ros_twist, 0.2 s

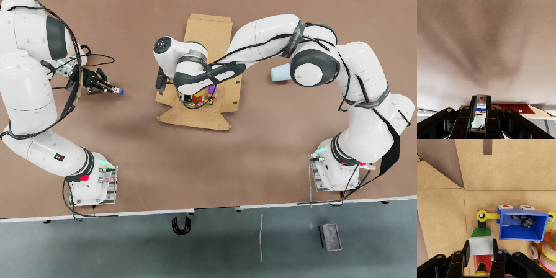R 299 83 67, -4 -18 -98, 99 -17 -1, 37. L 369 451 49, -21 -76 -61, 96 -27 0, 19. Camera -255 16 1139, 31 0 -95, -6 -100 -1

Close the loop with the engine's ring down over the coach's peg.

right_twist: {linear: {x: 0.002, y: 0.003, z: -0.001}, angular: {x: 0.00, y: 0.00, z: 0.00}}
right_gripper: {position: 0.000}
left_twist: {linear: {x: 0.000, y: 0.000, z: 0.000}, angular: {x: 0.00, y: 0.00, z: 0.00}}
left_gripper: {position: 0.018}
